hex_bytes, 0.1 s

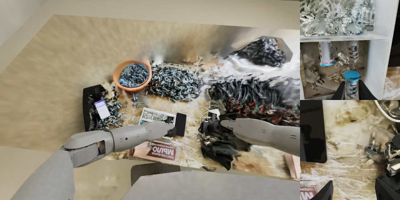R 348 797 201, -14 98 14, 95 18 -24, 50. L 138 896 206, 19 98 4, 96 -18 -23, 16. Base. Head -6 62. Camera 931, 0 88 47, 100 0 0

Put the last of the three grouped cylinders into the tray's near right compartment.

8008008008008008006F881B7EB81481280F81BFFF800800800800800
